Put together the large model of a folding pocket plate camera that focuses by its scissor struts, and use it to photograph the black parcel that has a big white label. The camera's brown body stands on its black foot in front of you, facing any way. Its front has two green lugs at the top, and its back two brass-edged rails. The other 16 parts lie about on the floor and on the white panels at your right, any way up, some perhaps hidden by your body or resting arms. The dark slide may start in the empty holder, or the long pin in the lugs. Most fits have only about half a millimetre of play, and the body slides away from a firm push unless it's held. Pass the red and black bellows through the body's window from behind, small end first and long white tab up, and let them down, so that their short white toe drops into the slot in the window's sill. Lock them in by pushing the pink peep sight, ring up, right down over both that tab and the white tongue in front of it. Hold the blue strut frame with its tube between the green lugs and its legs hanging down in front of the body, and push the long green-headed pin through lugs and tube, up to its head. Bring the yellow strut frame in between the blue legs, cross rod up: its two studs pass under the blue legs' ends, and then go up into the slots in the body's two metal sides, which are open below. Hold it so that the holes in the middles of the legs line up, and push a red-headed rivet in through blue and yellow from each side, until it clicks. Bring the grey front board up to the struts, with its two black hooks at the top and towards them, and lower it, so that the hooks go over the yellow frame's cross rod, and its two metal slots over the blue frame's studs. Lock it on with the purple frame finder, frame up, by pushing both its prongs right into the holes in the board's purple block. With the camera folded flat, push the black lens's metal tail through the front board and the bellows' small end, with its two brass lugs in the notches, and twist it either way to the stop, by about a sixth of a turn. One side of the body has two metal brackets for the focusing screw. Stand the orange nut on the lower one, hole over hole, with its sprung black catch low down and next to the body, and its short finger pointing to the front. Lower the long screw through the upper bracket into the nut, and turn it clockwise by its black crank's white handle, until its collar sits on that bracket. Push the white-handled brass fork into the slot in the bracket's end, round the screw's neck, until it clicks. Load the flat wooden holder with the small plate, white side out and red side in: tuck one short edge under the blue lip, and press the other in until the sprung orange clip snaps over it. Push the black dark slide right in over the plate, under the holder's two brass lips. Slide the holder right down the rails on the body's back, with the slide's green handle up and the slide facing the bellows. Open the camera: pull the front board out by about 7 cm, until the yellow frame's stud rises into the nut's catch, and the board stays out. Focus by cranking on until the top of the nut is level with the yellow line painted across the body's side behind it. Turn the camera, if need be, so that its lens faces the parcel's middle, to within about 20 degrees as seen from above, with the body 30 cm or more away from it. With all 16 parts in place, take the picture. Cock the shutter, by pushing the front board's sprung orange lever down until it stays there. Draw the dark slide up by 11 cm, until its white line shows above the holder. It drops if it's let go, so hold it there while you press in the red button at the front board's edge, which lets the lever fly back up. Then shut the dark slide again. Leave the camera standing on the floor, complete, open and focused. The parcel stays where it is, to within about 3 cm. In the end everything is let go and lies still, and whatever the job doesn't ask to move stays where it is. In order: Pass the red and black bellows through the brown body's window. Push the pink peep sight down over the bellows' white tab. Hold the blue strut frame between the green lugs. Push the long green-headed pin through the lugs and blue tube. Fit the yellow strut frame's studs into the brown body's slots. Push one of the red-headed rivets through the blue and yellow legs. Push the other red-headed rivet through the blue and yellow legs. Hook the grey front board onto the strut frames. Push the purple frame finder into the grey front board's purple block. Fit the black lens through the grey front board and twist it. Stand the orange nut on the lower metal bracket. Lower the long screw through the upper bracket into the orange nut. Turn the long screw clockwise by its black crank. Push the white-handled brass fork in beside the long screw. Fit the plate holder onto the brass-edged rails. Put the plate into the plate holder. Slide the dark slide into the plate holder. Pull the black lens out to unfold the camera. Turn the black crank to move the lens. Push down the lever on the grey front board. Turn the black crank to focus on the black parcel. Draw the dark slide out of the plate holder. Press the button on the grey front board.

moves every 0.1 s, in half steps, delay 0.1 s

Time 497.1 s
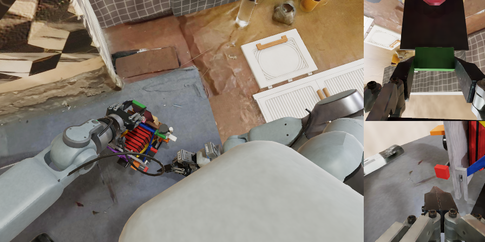C573 R475761278409537481489523597000e607672305 L465708328536566566413497550044e382624214

L502512501
L502512501
L502512501
L502512501
L502506501
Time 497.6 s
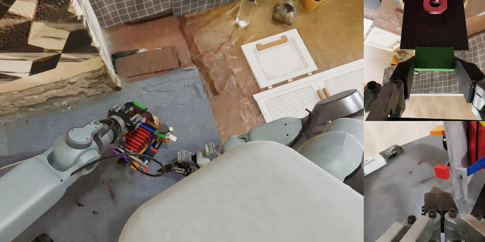C573 R475761278409537481489523597000e607672305 L465711328536566566414497550044e382625215

hold
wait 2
L502504501
L500510500
L501516498
L501516498
